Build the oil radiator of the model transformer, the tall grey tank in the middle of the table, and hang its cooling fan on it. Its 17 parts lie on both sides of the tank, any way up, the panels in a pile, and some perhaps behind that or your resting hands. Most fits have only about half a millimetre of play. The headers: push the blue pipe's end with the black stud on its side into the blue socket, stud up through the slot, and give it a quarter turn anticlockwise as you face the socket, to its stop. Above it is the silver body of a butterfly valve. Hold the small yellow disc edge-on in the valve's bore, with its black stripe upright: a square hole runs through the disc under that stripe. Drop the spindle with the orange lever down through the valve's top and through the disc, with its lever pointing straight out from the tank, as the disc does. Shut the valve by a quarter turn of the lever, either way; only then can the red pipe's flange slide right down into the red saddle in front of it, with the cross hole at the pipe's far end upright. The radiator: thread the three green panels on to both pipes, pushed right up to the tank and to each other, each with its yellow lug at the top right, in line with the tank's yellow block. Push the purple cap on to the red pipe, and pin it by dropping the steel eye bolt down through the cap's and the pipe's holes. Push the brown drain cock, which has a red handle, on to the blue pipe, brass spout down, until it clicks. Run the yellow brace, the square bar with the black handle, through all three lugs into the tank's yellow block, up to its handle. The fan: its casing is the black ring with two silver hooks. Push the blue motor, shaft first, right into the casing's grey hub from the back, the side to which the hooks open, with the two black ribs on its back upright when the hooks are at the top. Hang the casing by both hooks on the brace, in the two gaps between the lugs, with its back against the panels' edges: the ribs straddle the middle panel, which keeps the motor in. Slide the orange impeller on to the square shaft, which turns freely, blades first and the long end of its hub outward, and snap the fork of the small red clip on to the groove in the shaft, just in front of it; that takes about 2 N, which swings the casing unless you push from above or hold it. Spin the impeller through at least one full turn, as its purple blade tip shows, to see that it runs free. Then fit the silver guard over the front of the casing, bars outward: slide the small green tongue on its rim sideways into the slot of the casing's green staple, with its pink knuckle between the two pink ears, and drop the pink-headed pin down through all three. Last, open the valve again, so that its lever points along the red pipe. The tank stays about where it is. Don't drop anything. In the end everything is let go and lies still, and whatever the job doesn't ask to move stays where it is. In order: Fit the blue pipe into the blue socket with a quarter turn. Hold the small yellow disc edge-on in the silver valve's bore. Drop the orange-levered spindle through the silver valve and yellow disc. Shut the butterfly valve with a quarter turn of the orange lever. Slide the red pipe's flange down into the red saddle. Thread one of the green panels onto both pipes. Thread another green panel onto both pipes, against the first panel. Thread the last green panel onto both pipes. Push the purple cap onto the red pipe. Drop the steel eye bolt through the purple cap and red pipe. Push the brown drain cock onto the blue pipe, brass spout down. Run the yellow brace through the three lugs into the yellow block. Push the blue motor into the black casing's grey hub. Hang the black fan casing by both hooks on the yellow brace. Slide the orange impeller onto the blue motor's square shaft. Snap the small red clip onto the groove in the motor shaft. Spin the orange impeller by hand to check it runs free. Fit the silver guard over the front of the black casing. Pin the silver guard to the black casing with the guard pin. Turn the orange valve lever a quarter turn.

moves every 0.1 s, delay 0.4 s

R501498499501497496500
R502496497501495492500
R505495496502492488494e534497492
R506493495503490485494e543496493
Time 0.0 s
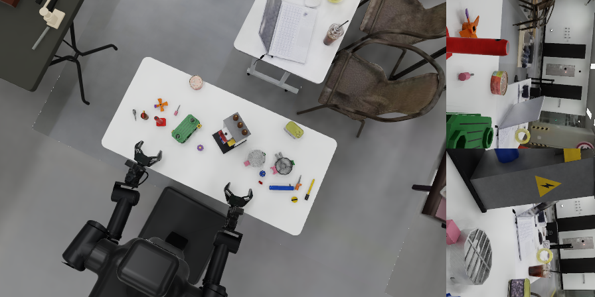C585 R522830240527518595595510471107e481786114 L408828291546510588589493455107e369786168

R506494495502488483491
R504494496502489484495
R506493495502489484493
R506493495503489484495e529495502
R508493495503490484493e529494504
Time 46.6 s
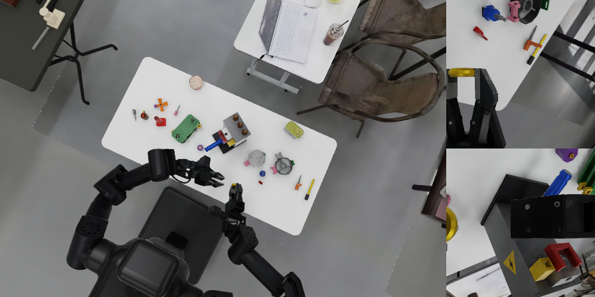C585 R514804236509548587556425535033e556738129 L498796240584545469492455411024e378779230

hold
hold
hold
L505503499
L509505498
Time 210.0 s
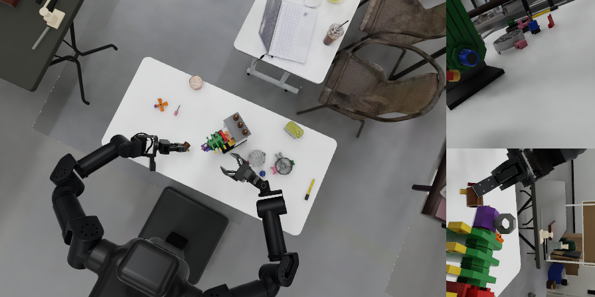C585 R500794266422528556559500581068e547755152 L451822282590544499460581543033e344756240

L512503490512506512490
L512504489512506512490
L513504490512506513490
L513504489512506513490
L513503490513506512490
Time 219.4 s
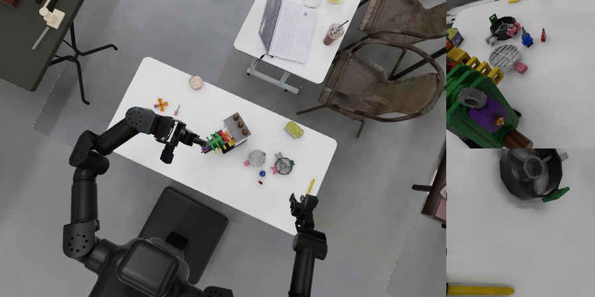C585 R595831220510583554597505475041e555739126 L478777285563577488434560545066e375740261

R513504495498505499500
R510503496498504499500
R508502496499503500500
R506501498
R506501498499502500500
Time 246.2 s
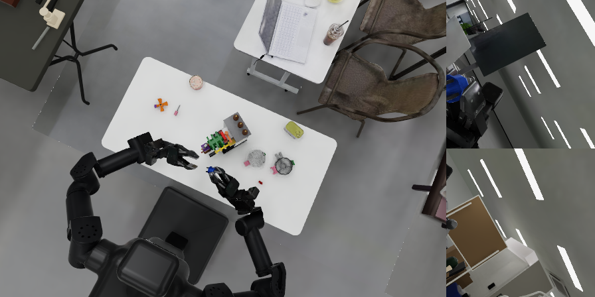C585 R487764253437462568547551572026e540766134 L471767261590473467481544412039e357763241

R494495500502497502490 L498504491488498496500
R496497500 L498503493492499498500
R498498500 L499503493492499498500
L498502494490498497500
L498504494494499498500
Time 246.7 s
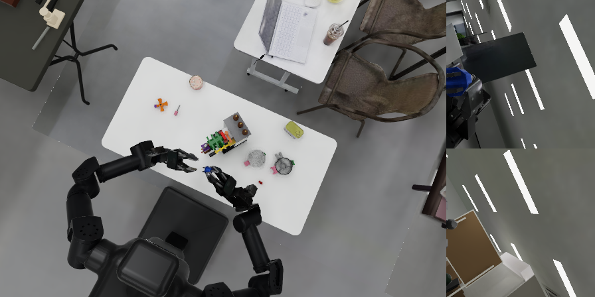C585 R484761254436457564542550576026e538768137 L470768259589464474486531406039e356767238

L499502496
hold
hold
hold
hold
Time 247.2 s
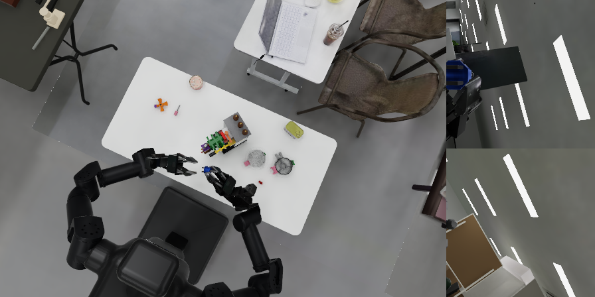C585 R483761254435456563540550577026e538768137 L469769256588456482489518402039e355769234

hold
L505498499
L510496498499501501500
L514493497
L514491497
L510494497
L508495497
L508496498
L508496498
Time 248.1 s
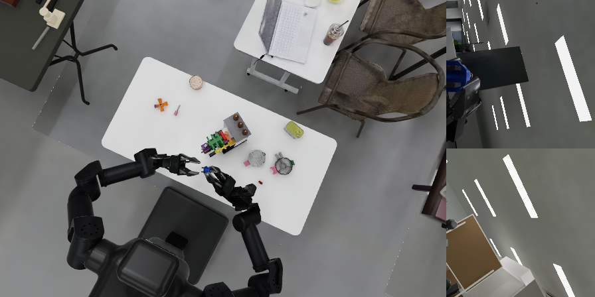C585 R483760253435456562540550577026e538768137 L473767255589457482489517402039e357769235

L507496498
L507496498
L507496498
L507497498
L504498498500500500471
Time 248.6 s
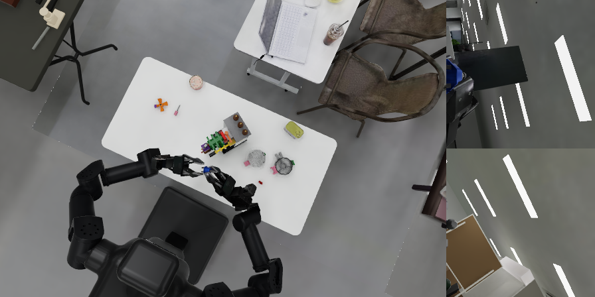C585 R483760253435456562540550577026e538768137 L477765254588457482489517402039e359770235

L502499499500500500471
L501500499500500500481
L501500500500500500490
L501500500500501500490
L501500500500501500490
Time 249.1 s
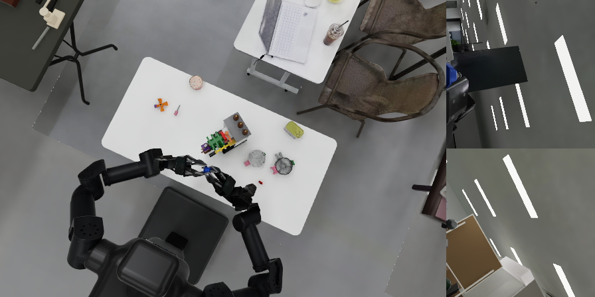C585 R483760254435456562540550577026e538768137 L479764254588457482489517402025e360770236

hold
hold
hold
hold
R499500500500500500526
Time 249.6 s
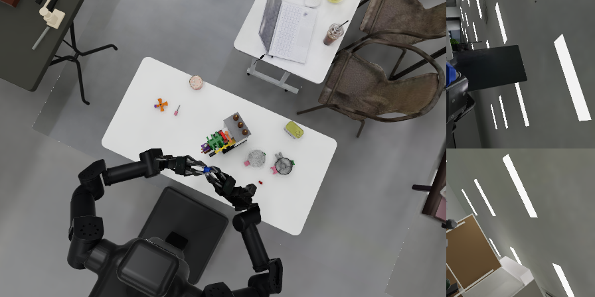C585 R483760254436456562540550577026e538768137 L479764254588457482488517402021e360770236

R499500500500500500526
R500501500500500500519
R501501500500500500505
hold
hold
hold
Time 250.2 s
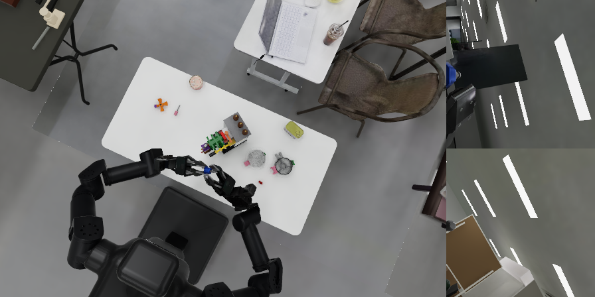C585 R483760253435456562540550577048e538768137 L480764253588457482488517402021e360770236

R506504495
R512508490
R520514485498502499500
R525516483496503499500
R526516489490506498500
R524515498485509498500
R522513500484509498500
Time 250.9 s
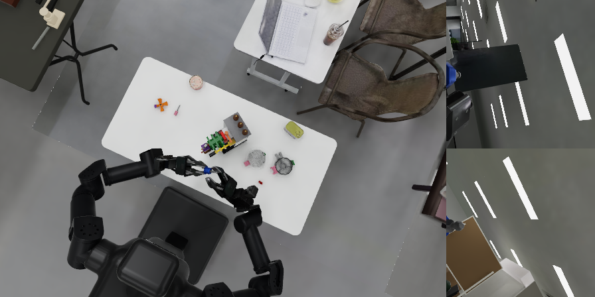C585 R486762251435456562540550577051e539767135 L480764253588457482488517402021e360770236

R521513501484509497500
R521513501484509497505
R521512501484508497505
R521513501484508497505
R522513501484509497500
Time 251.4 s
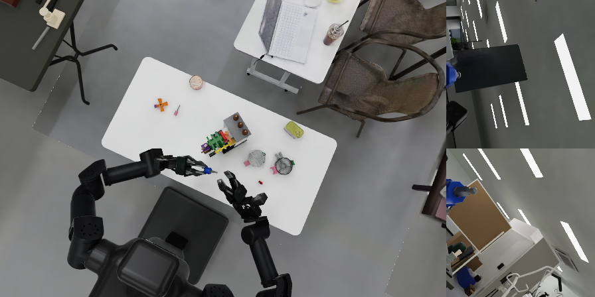C585 R499771248444474579551564558051e545758125 L480764253588457482488517402021e360770236

R521513501484509497500
R521513501485509497500
R521513502485509497500
R521514502485509497500
R522513502485509497505
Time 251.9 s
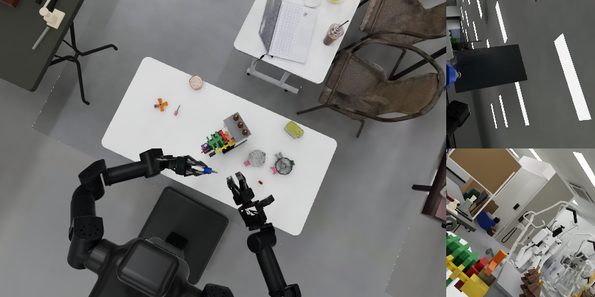C585 R510779249458503591562574526057e550748120 L480764253588457482488517402021e360770236

R522514502484509498505
R522513503485509497500
R522513504485508497500
R522514504485509497500
R523514504485509497500e498509510
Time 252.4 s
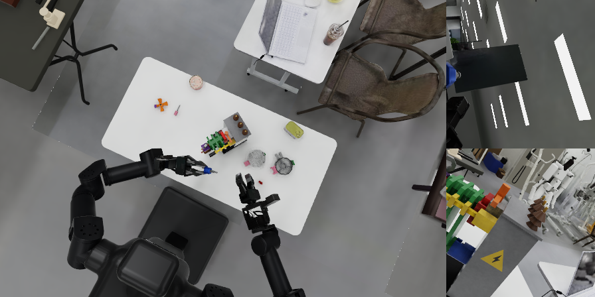C585 R522789250475533591567574492059e552743119 L480764253588457482488517402021e360770236

R521515504485509498500
R523514504486510498500
R522515504485509497500
R522517504485509497500
R522517505485509498500
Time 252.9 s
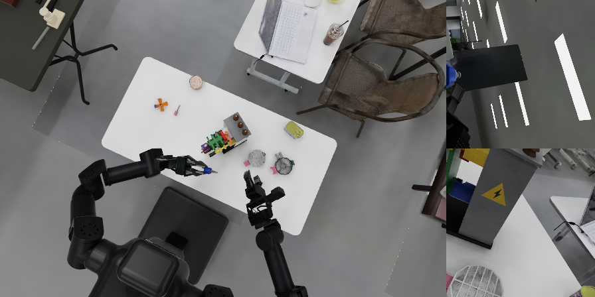C585 R533799250491560580566563459061e553744124 L480764253588457482488517402021e360770236

R522518504485509498500
R522517505485509497500
R521518504484509498500
R521519504485509498500
R521518504486509497500
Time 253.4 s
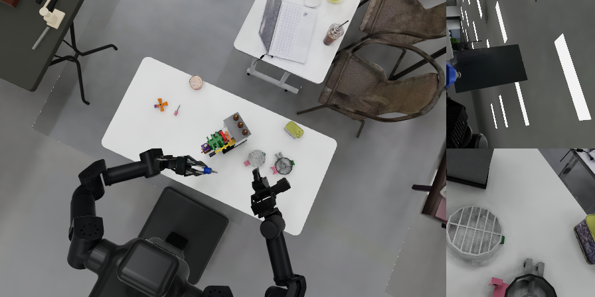C585 R545809250507581559559544432061e551750134 L480764253588457482488517402021e360770236

R512511504491506499500
R510508504493504499500
R512510501492505498500
R511510502492505499500
R508508502494504499500
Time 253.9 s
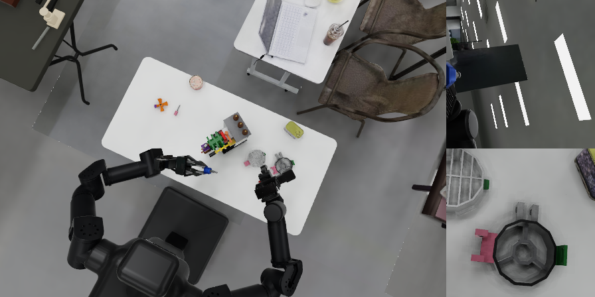C585 R555819251518593532548520415061e549754148 L480764253588457482488517402021e360770236

R506504502496502499500
R505504501497502500500
R506504501497502500500
R505505501496502499500
R505504501496502499500
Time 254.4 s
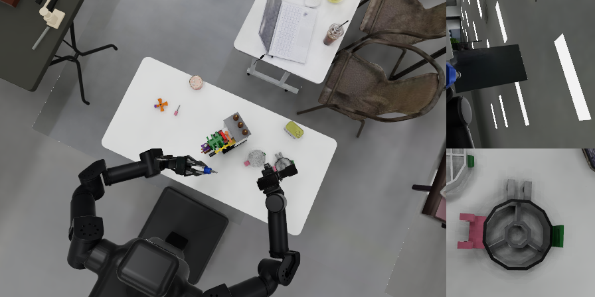C585 R560824251522596519542508410061e546755156 L480764253588457482488517402021e360770236

R505504501496502499500
R504502500498502500500
hold
hold
hold
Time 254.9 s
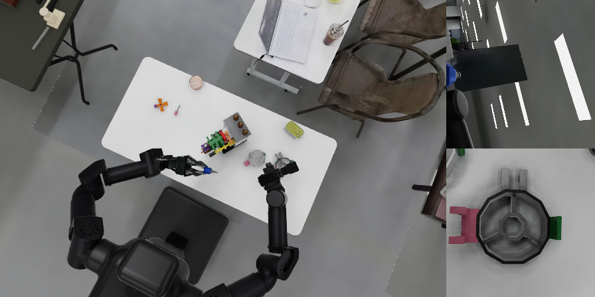C585 R562826251523597512539502408061e545755161 L480764253588457482488517402021e360770236

hold
R502505501
R502511502
R502516502
R502519502501501500500
R503518501
R503516500
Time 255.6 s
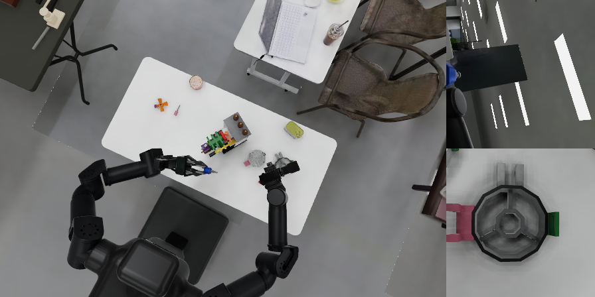C585 R564828252523597511537501407061e544755162 L480764253588457482488517402021e360770236

R502511500
R501508501
R501507502
R501508501
R501507501
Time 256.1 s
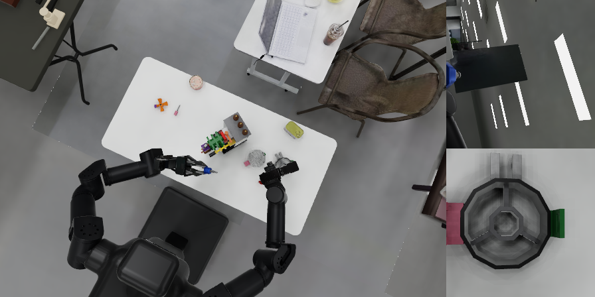C585 R565836252523597511536502407061e542757165 L480764253588457482488517402021e360770236

R501506501
R501506501
R501506501
R500503501500500500469
R500501501500499500469
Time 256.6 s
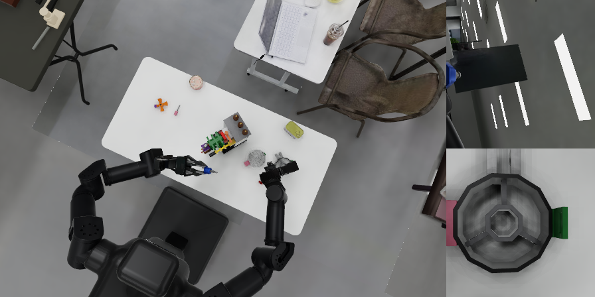C585 R566840253523597511536502407061e540757167 L480764253588457482488517402021e360770236

R500500500500499500478
R500500500500500500490
R499500500500500500490
R499500500500500500490
hold
